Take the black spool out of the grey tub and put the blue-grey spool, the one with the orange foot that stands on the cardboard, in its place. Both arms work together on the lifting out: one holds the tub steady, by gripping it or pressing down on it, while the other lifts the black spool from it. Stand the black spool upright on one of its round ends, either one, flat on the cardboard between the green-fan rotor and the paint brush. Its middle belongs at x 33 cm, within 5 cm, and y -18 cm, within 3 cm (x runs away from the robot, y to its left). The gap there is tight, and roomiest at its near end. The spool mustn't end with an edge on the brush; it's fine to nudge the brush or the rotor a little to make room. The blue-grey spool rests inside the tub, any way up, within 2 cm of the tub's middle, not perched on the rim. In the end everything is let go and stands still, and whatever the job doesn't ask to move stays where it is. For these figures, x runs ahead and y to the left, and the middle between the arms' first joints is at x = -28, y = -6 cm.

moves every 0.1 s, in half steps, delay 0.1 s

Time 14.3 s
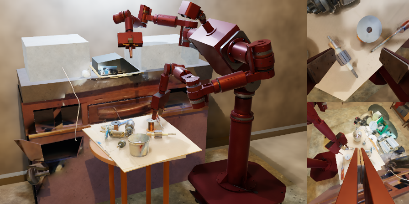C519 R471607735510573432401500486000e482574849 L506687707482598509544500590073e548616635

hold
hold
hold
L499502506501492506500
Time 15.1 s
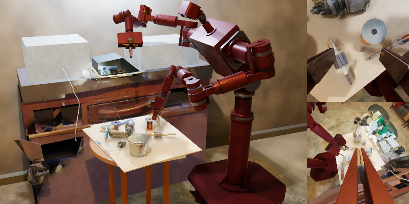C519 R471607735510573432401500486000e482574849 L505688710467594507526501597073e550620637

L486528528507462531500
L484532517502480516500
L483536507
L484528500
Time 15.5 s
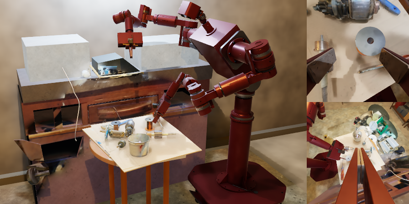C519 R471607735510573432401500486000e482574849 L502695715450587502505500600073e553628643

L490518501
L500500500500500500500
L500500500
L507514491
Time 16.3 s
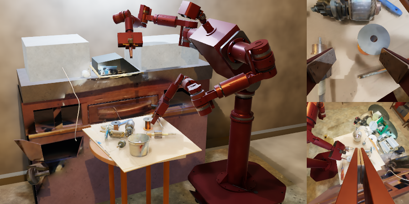C519 R471607735510573432401500486000e482574849 L501696715450586503505500600073e553628644

L500486500
L500474500500498498500
L487478522
L474486544
L472506541
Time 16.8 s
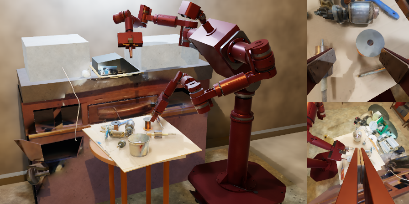C519 R471607735510573432401500486000e482574849 L499693718451587502504500600073e553626646

L472526526
L477530511
L484528504
L490520501
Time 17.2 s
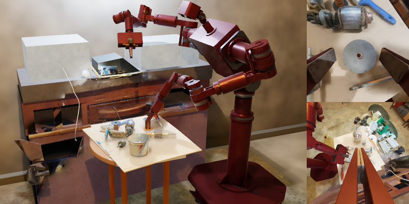C519 R471607735510573432401500486000e482574849 L493696722450587502504500600073e553626653

L496512503
L498504502
hold
L500500500500500500460
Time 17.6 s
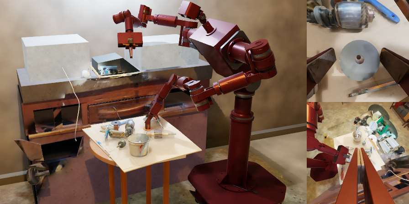C519 R471607735510573432401500486000e482574849 L492699722450587502504500600073e554626654

L500500500500500500460
L500500500498500500460
L500500500500500500460
L500500500500500500460
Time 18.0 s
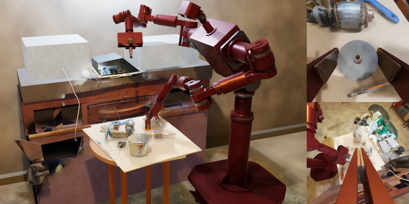C519 R471607735510573432401500486000e482574849 L492699723450587502504500600059e554626655

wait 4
L500486500
L500474500
L500446500
L498422500
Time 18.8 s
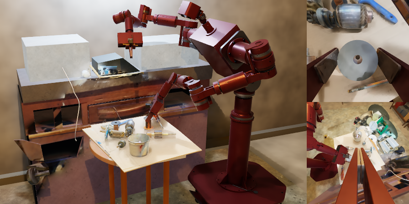C519 R471607735510573432401500486000e482574849 L493695722451587502503500600059e553625654

L493418481
L492422463
L485438425
L481450400
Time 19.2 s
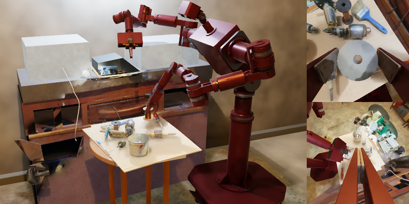C519 R471607735510573432401500486000e482574849 L492679717451587502504500600059e549618647

L476470382
L478482382
L478494378
L478498378
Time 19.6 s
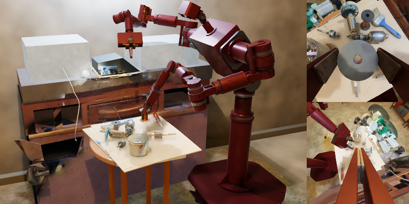C519 R471607735510573432401500486000e482574849 L488673693451587502504500600059e550616626

L478500378
L478500380
L478500380e543510421
L478498378e546510426
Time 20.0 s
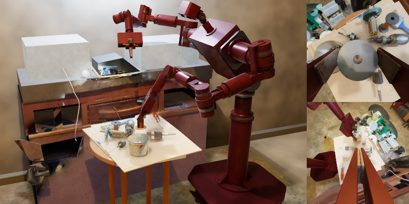C519 R471607735510573432401500486000e482574849 L483673668451587502505501600059e557616607

L483512399
L486520419
L494528460
L501532490
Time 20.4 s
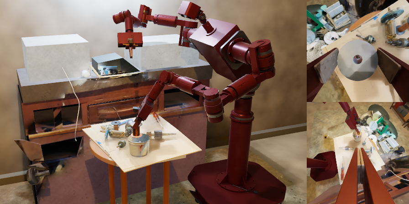C519 R471607735510573432401500486000e482574849 L479675649450587502504501600059e564618596

L500518502
L500506500
hold
hold
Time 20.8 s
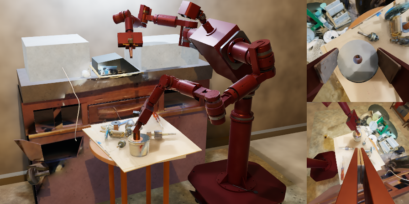C519 R471607735510573432401500486000e482574849 L480679649451587502504500600059e565620596

hold
L498506500500500498490
L496514501501500494490
L494528501501500490490
L492538499500500488490
L494532501500502484490
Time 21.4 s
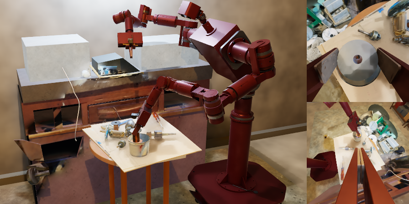C519 R471607735510573432401500486000e482574849 L479684648456590502504500600059e563619598

L496520503499500480490
L498512502499498468490
L498510502500500458490
L499504504501498465490
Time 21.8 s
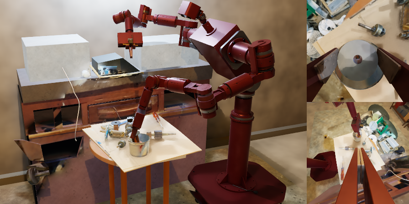C519 R471607735510573432401500486000e482574849 L477687648473596501505500600059e556615607

L501504504502498473490
L501502504502500486490
L501500504
hold
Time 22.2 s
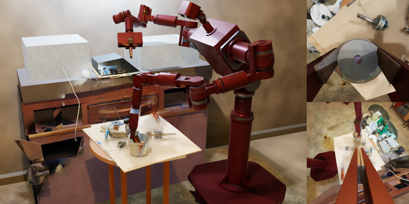C519 R471607735510573432401500486000e482574849 L477688648489599502505498600059e550611618

hold
L500500500500500500515
L500500500500500500515
L500500500500500500510
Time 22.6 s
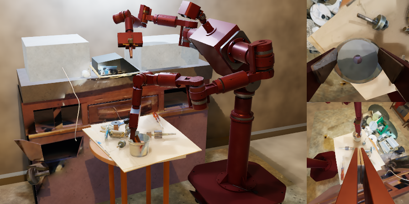C519 R471607735510573432401500486000e482574849 L477688648489599502505498600069e550611618

hold
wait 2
L500490500
L500482500
L502462500
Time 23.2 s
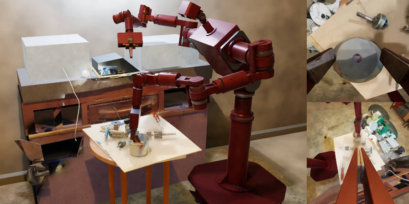C519 R471607735510573432401500486000e482574849 L477687649489599502505498600074e550610618

L502444500
L520426499
L538416498
L534432495
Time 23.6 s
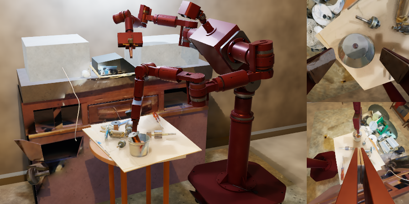C519 R471607735510573432401500486000e482574849 L481675649490599502505498600074e550605614

L524454496
L512478498
L502492498
hold
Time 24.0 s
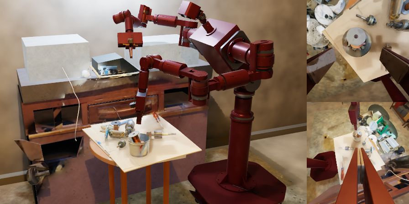C519 R471607735510573432401500486000e482574849 L485667649489599502505498600074e552602608

hold
hold
hold
hold
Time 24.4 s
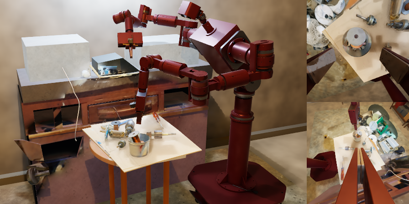C519 R471607735510573432401500486000e482574849 L485667649489599502505498600074e552602608

hold
hold
hold
hold
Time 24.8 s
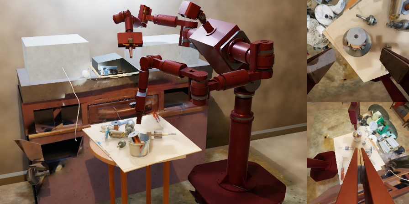C519 R471607735510573432401500486000e482574849 L485667649489599502505498600074e552602608

hold
hold
hold
hold
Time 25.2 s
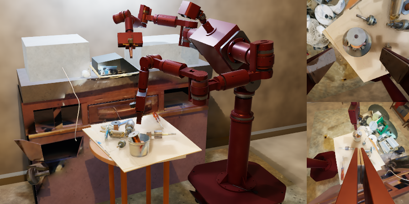C519 R471607735510573432401500486000e482574849 L485667649489599502505498600074e552602608

done
